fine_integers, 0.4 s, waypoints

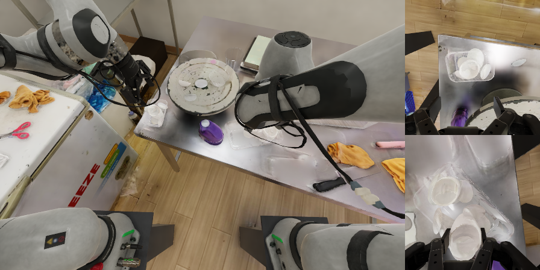R 387 -179 102, 0 0 -100, -86 50 0, 54. L 473 211 158, -5 -27 -96, 98 -18 0, 89. Camera 52 -16 688, 44 3 -90, 3 -100 -2
38681,-17920,10250,-15617,27230,-52,5419,47334,21057,15823,22611,18841,-3181,8888

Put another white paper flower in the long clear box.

38739,-18027,8101,-16036,27007,-15,1372,47269,21054,15807,22530,18971,-3127,8960
